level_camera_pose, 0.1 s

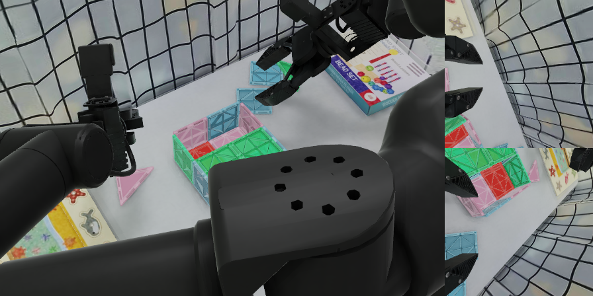R 71 760 798, -69 72 8, 6 -5 100, 88. L -188 712 657, -12 64 76, 99 0 16, 40. Camera 872, 0 77 64, 100 0 0
R518690449431572508506495600088 L453678414488564576599500516040

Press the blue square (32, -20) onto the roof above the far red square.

R518690452432571516522500598088
